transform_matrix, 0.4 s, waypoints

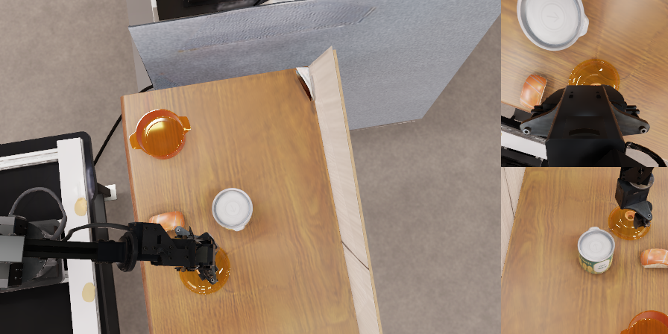R 283 -39 66, 2 -2 -100, 48 -88 3, 39. Camera 364 -52 915, 2 17 -99, 99 -12 0
matrix: 0.878 0.478 0.023 0.283 0.478 -0.878 -0.021 -0.039 0.010 0.029 -1.000 0.066; gripper: 0.039

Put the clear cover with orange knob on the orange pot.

matrix: 0.887 0.461 0.015 0.284 0.462 -0.887 -0.020 -0.056 0.004 0.024 -1.000 0.056
